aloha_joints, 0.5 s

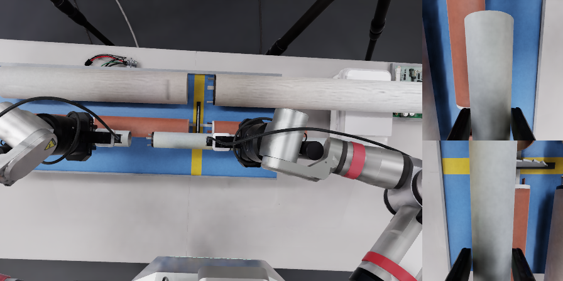R joints -77 -59 70 -116 103 -70 75, 294 -88 239, -3 19 -98, 100 1 -3, 42. L joints -60 93 -66 -111 -84 -55 -30, 290 320 239, -3 -20 -98, -100 -1 4, 43. Camera 309 23 1095, -1 -2 -100, 5 -100 2
[-1.040, 1.627, -1.153, -1.943, -1.460, -0.957, -0.527, 0.49, -1.347, -1.035, 1.226, -2.031, 1.806, -1.226, 1.315, 0.49]

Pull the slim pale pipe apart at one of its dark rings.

[-0.988, 1.698, -1.162, -1.913, -1.385, -0.915, -0.399, 0.00, -1.398, -0.946, 1.267, -2.031, 1.836, -1.235, 1.413, 0.00]
